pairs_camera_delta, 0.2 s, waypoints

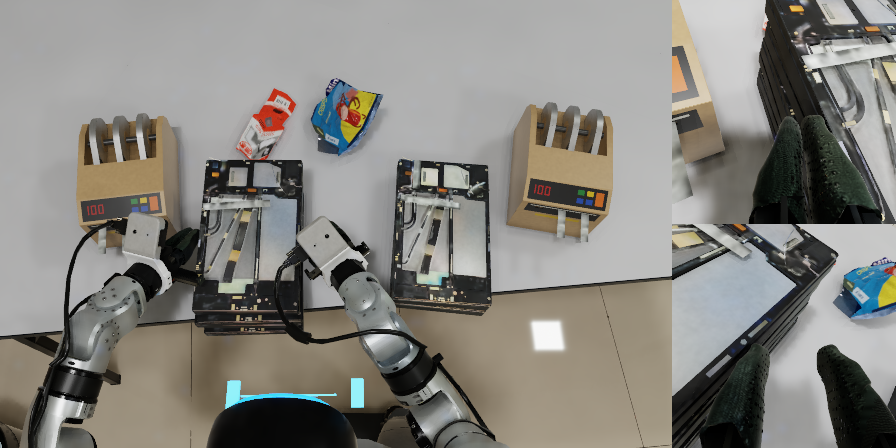R -28 11 903, -42 -55 73, 79 -61 -1, 28. L -217 19 902, 34 -51 79, 94 20 -28, 0. Camera 944, 1 -40 -92

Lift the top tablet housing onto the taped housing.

R: position x=-15 y=+0 z=-12 rotation rx=+0.6 ry=-3.3 rz=-2.3 grip=+1 | L: position x=+19 y=+2 z=-5 rotation rx=-0.1 ry=+3.6 rz=+1.8
